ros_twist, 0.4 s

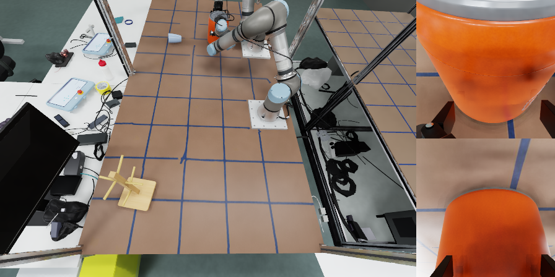R 344 -552 104, 0 75 -67, -100 0 0, 88. L 344 -375 111, 0 -74 -67, -100 -1 0, 89. Camera 464 1126 1010, -4 -48 -88, -100 -1 5

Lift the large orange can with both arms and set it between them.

right_twist: {linear: {x: 0.000, y: 0.001, z: 0.011}, angular: {x: 0.00, y: 0.00, z: 0.00}}
right_gripper: {position: 0.088}
left_twist: {linear: {x: 0.000, y: -0.009, z: -0.001}, angular: {x: 0.00, y: 0.00, z: 0.00}}
left_gripper: {position: 0.089}
